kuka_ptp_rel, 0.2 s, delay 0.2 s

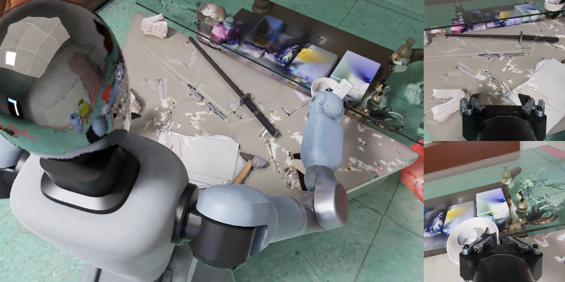R joints -21 59 2 55 68 -24 28, 757 -446 126, 75 -22 -63, -42 -89 -18, 7. L joints -4 -10 67 -115 -74 19 -6, 457 238 170, 55 -38 -74, -57 -82 0, 80. Camera -194 -249 1163, 51 16 -84, 29 -96 0

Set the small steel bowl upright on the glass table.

R: PTP_REL {A1 7.59, A2 4.19, A3 -2.39, A4 -17.60, A5 -3.20, A6 4.81, A7 -7.72}
R: GRIP(0.0)
L: GRIP(80.0)
